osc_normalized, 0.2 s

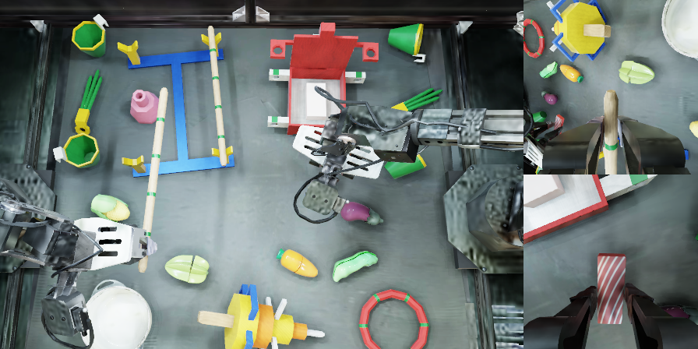R 96 -156 51, 0 -1 -100, -38 -92 1, 26. L -76 147 206, -3 -48 -88, 5 88 -48, 9. Camera -151 -21 908, 26 0 -97, 0 -100 0

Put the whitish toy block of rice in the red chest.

[0.001, 0.003, 0.002, 0.000, 0.000, 0.000, 1.00, 0.000, 0.000, 0.000, 0.000, 0.000, 0.000, 1.00]
